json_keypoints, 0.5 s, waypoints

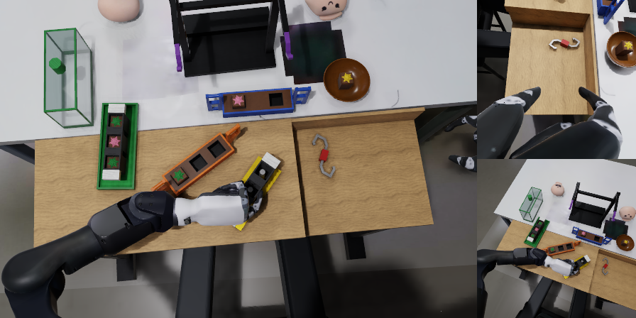R 423 -398 170, 7 60 -80, 99 3 11, 45, tips -3 90 170, -5 152 186, -15 93 120, -33 96 122, -55 97 120. L 383 -15 63, 69 -53 -50, -54 -83 13, 35, tips -1 107 159, -1 165 168, 8 104 106, 27 105 107, 46 109 109. Camera 223 20 1014, 23 -2 -97, -7 -100 0
{"right": {"points": [414.6, -470.2, 265.7, 391.2, -399.1, 166.5, 455.7, -397.3, 173.8], "thumb": [-3.5, 90.1, 169.7], "index": [-5.0, 152.4, 186.2], "middle": [-15.5, 92.9, 119.9], "ring": [-33.3, 95.6, 122.2], "little": [-54.7, 96.6, 119.5]}, "left": {"points": [300.4, 49.0, 122.1, 368.0, -37.5, 66.4, 398.0, 8.4, 59.0], "thumb": [-0.8, 107.1, 159.3], "index": [-0.5, 165.2, 167.6], "middle": [8.4, 103.6, 106.1], "ring": [27.1, 104.8, 106.8], "little": [45.7, 109.1, 109.4]}}

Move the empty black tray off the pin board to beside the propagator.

{"right": {"points": [414.6, -470.2, 265.7, 388.0, -399.2, 166.1, 458.9, -397.3, 174.1], "thumb": [-3.5, 90.6, 169.5], "index": [-5.0, 152.1, 186.2], "middle": [-15.5, 93.0, 119.8]}, "left": {"points": [297.2, 54.1, 179.6, 374.7, -17.8, 122.0, 385.5, -1.2, 119.3], "thumb": [-0.9, 106.3, 159.5], "index": [-0.6, 165.9, 167.6]}}
